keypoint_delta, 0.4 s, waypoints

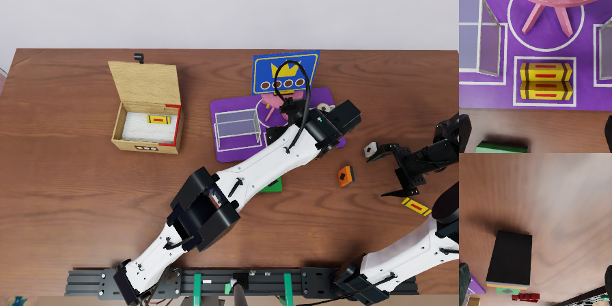R 416 716 199, -46 88 -10, 23 1 -97, 94. L 162 660 295, -7 88 48, 99 1 14, 93. Camera 793, 1 94 35, 100 -1 0

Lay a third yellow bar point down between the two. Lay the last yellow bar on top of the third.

R567498486492511454597516499 L332481520516492505505491527
